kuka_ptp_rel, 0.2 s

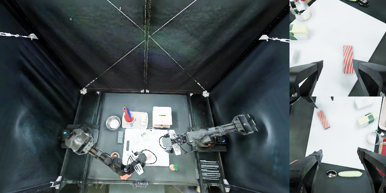R joints 12 -25 41 1 38 1, -72 -140 193, -12 55 -82, 98 20 -1, 62. L joints -32 22 9 47 53 -95, -146 9 87, 38 -50 -78, -82 -58 -2, 51. Camera -168 8 1127, 44 -1 -90, 2 -100 2

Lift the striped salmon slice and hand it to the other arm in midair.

R: PTP_REL {A1 -0.12, A2 -0.15, A3 0.20, A4 -0.59, A5 0.18, A6 0.83}
L: PTP_REL {A1 -2.40, A2 3.79, A3 -1.18, A4 3.68, A5 -0.60, A6 -5.37}
L: GRIP(50.2)
